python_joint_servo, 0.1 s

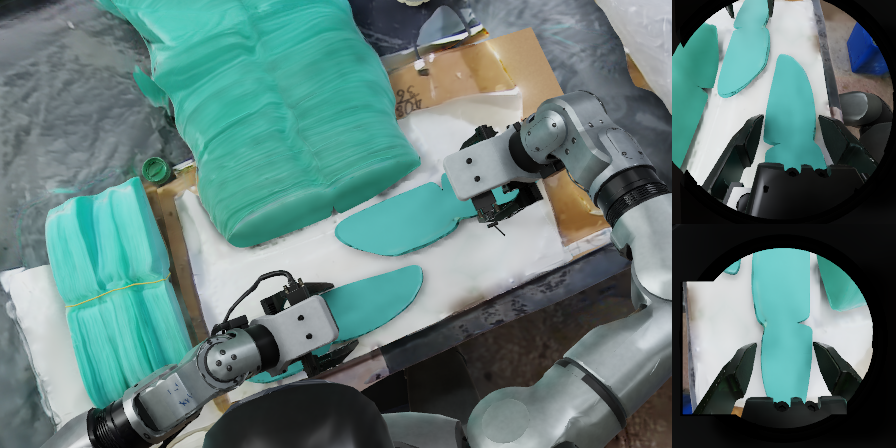R joints -62 -75 72 22 31 -16 69, 245 -218 14, -10 46 -88, 99 9 -7, 65. L joints -36 54 -54 -44 -40 46 -12, 146 -24 13, 7 -77 -63, -99 -12 4, 65. Camera 147 -45 854, 12 -1 -99, -28 -96 -3
right.servo_j([-1.087, -1.316, 1.261, 0.389, 0.535, -0.278, 1.203])
right.gripper.move(0.065)
left.servo_j([-0.622, 0.943, -0.938, -0.765, -0.706, 0.796, -0.207])
left.gripper.move(0.065)

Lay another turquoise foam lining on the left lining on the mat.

right.gripper.move(0.078)
left.gripper.move(0.077)
